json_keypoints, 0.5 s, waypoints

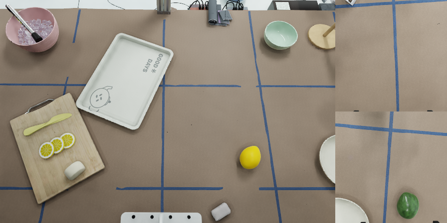R 427 -806 216, -11 -9 -99, 7 -99 9, 88. L 392 807 221, -11 3 -99, -6 -100 -3, 88. Camera 194 -16 794, 34 -1 -94, 0 -100 1
{"right": {"points": [439.9, -794.5, 335.1, 423.1, -752.0, 211.8, 430.4, -859.2, 221.0]}, "left": {"points": [405.1, 802.9, 339.9, 388.9, 753.3, 219.1, 395.6, 860.8, 222.1]}}

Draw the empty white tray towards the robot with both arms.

{"right": {"points": [502.7, -736.3, 313.5, 494.3, -696.8, 188.3, 497.7, -803.9, 200.7]}}
